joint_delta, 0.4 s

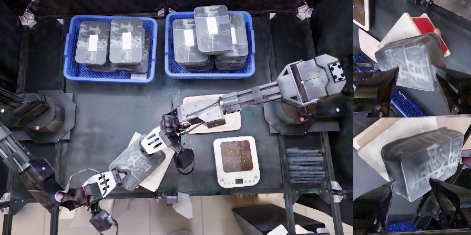R joints 11 16 -3 17 45 -122, -146 63 160, -31 46 -83, -48 68 56, 54. L joints -53 -1 20 36 63 -2, -233 150 173, 16 -54 -83, -35 75 -56, 54. Camera -208 -14 952, 20 -1 -98, -3 -100 1

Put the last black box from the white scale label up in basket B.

R495474532509504493499 L489524513494508492499
